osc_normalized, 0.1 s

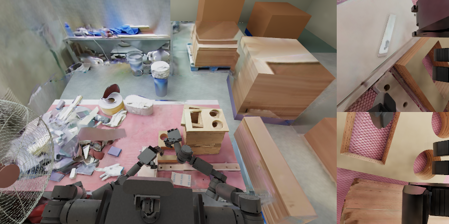R 571 -79 107, -2 -5 -100, -96 26 0, 75, tips -59 -50 146, -82 -138 145, -57 -156 143, -6 -90 64. L 411 39 93, -7 -32 -95, 98 -20 -1, 75, tips -59 71 137, -74 155 130, -52 181 130, -11 105 33. Camera -100 -66 1216, 67 3 -74, 5 -100 1

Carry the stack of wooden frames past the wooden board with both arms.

[0.005, -0.001, 0.008, -0.008, 0.003, 0.005, -0.42, 0.000, 0.000, 0.000, 0.000, 0.000, 0.000, 0.000, 0.000, 0.000, 0.000, 0.000, 0.000, 0.024, -0.026, -0.006, -0.001, 0.005, 0.009, -0.03, 0.004, 0.041, -0.024, 0.028, -0.055, -0.007, 0.026, -0.050, 0.003, 0.000, 0.000, 0.000]
